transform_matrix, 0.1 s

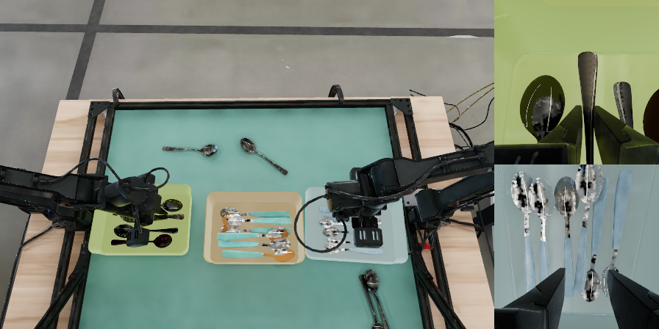R -15 -273 103, 1 0 -100, 100 -5 1, 29. L 7 233 34, 1 -59 -81, -100 -1 0, 8. Camera -290 -16 1016, 42 2 -91, 0 -100 -2
right matrix: 0.054 0.999 0.006 -0.015 0.999 -0.054 -0.003 -0.273 -0.002 0.006 -1.000 0.103; gripper: 0.029
left matrix: 0.004 -1.000 0.006 0.007 -0.805 -0.007 -0.593 0.233 0.593 -0.002 -0.805 0.034; gripper: 0.008

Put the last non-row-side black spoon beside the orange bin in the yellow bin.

right matrix: 0.053 0.999 0.006 -0.015 0.999 -0.053 -0.004 -0.273 -0.003 0.006 -1.000 0.103; gripper: 0.031
left matrix: 0.003 -1.000 0.005 0.007 -0.804 -0.006 -0.595 0.233 0.595 -0.002 -0.804 0.034; gripper: 0.027
